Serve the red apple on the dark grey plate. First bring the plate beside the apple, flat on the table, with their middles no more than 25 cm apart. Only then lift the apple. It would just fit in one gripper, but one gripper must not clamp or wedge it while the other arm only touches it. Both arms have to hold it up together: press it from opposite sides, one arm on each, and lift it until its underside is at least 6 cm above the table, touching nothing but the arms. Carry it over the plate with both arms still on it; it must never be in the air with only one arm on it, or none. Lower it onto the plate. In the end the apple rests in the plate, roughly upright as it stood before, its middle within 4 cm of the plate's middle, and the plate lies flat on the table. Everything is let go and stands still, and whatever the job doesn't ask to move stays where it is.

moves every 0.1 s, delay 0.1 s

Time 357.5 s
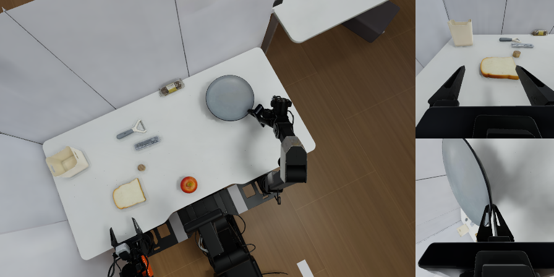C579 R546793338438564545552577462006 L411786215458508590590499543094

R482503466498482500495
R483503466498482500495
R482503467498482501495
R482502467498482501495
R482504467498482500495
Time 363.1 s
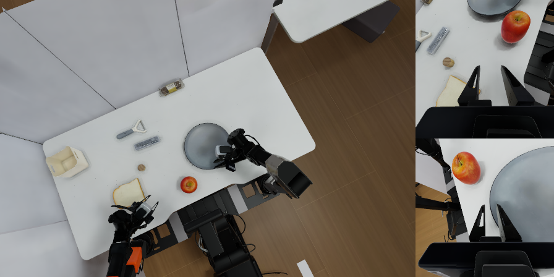C579 R507797277426561471489531594021 L445788241547559565574513434037

R485500483513486504500 L522516511492516499493
R490499489509491503500 L515512507494511500500
R492500491507492503500 L512511506495509500493
R492500491507492502500 L513510505496509499494
R492500490506492502500 L513509505496509499500
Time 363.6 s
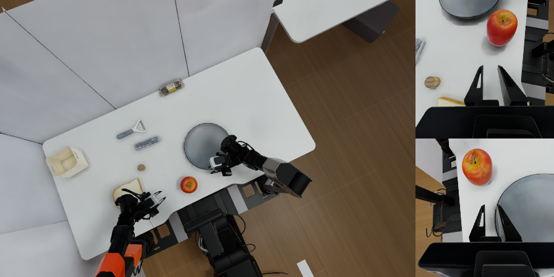C579 R502797271428562469470513595021 L453792245560563548558506419025

R493499492505493502500 L510509504496507499500
R494499496504496502500 L507506503497504499500
R494498497504497502500 L506505502498504500495
R495498496504496502500 L507504502499505500495
R495499495504495502500 L507505502499505499500
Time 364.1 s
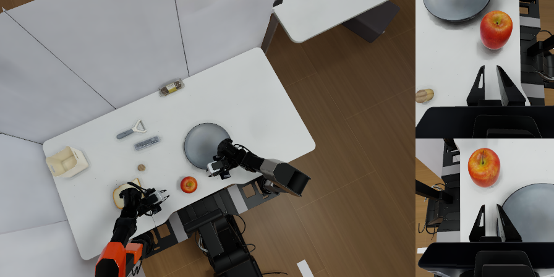C579 R500797268430563467462505592021 L457795247565564540550503414021

R494499495504496502500 L507506502498505499500
R494498496503496501500 L506505502498504500500
R496498498502498501500 L504503501
R497498500 L502502500
R498498500
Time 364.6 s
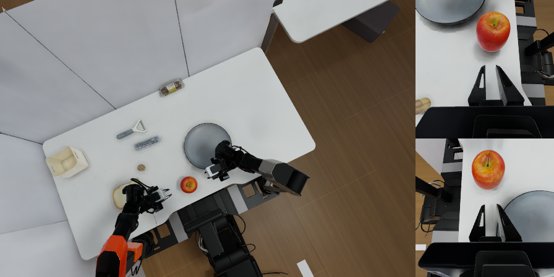C579 R498797266431564467457500590021 L460797248568564535546501411020

R498498500
R499498500
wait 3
R492506496 L507506502
R486512492 L515512504
R484519488 L519518503
R486522488 L519519502
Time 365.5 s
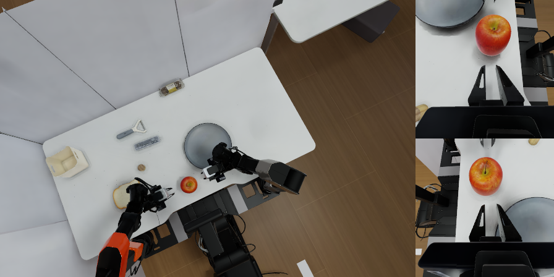C579 R493798265429563468458498591021 L463799249568564536545502411020

R488517491 L515516502
R492513493 L511512501
R494509494 L509509502
R494508495 L508507502
R495506495 L507505503
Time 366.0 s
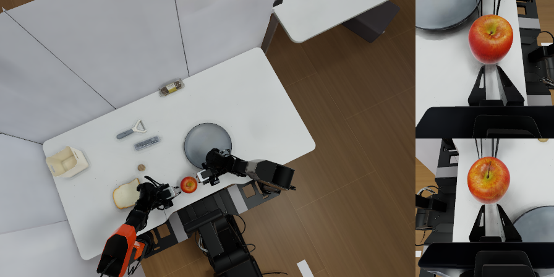C579 R488804261430563467457499590021 L470804251569564535544501410020

R495504496 L507503503
R496500497 L506500502
R496499498 L505497501
R497493499 L504491501
R497487499 L504485501
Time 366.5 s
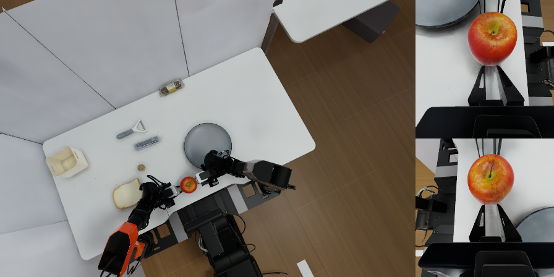C579 R487806260431565467458501591021 L470806251567566535546500411020

R497475499 L504473501
R496464500 L504463502502501498500
R495457501501499503500 L503456503503500498500
R495456501501499504500 L503455503504500498500
R495463501501499504500 L503461503504500498500
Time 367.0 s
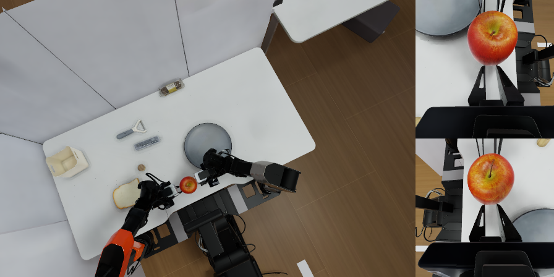C579 R488795260433567467458503591021 L471795251566568532545498411020

R495470500501499504500 L503468503504501498500
R495482500500499503500 L503480502503501498500
R496490500500500503500 L503488502503501498500
R496494500500499503500 L503493502502501498500
R496495500 L503493503
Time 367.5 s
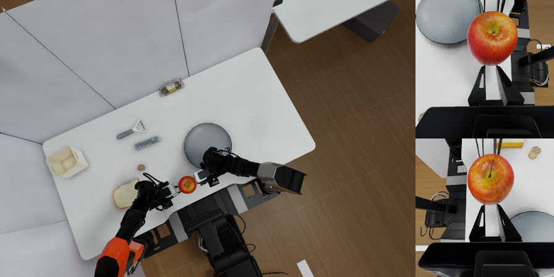C579 R488787260432566467457502590021 L470787251566567533546499411020

R496495500 L503494503502500498500
R496495500 L503494503502500498500
R496495500 L503495502503501498500
R496496500 L503495502
R497496500 L503495502
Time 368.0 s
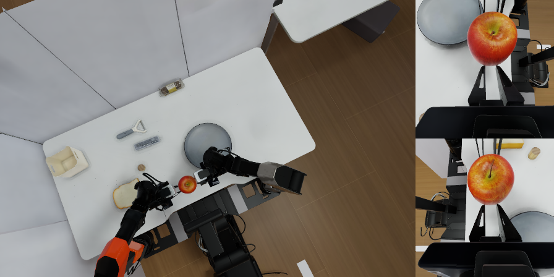C579 R488787260432565467457502590021 L471787251567567534546499411020

R497496500 L503496502
R497496500 L503496502
R497496499 L503496501
R497496499 L503496501
R497496499 L503496501
R497496499 L503496501
R496496499 L503496501
R497497499 L503496501
R497496499 L503496501
R502496510 L508496512
R507497521 L513496523
R511498531 L517497533
R513498534 L519501536
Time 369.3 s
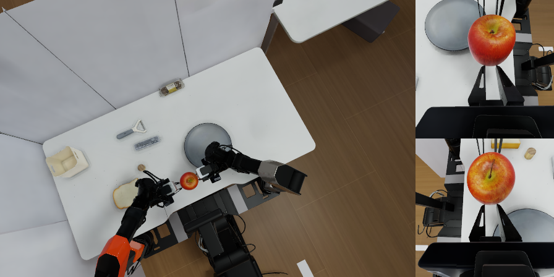C579 R490786265431565466456500590021 L473784256568564536545501411020

R511498529 L517503531
R511499529 L517505531
R513499531 L518504533
R512499529 L517505531
R512500530 L518506531
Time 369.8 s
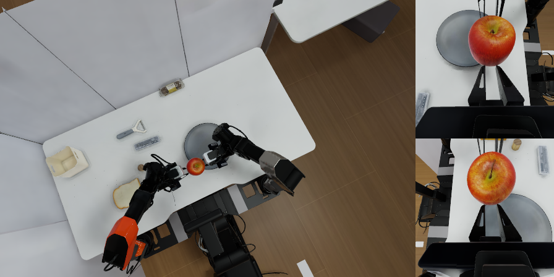C579 R496785281431564467456499590021 L479783271568564536545502411020

R513500531 L519506533
R512500529 L517506531
R512504528 L518511530
R514506529 L519514532
R511506522 L516514525
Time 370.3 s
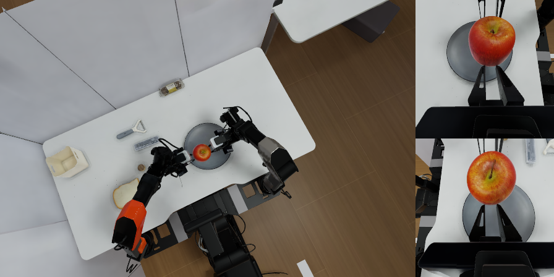C579 R503786296431565468456498590021 L486783286568563536545502411020

R508512518 L513520520
R508516516 L513524519
R507523514 L512532516
R506528509 L511537512
R503528502 L508537505497501501500
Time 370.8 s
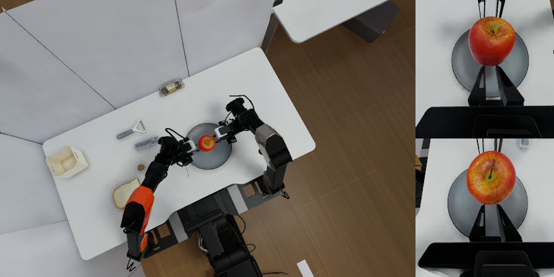C579 R507793306431565469457498590021 L490791297568563537546503411020

R501527498 L506536500497501501500
R500520495 L505528497
R500514494 L505521496
R500508494 L505514497
R500505494 L505510497
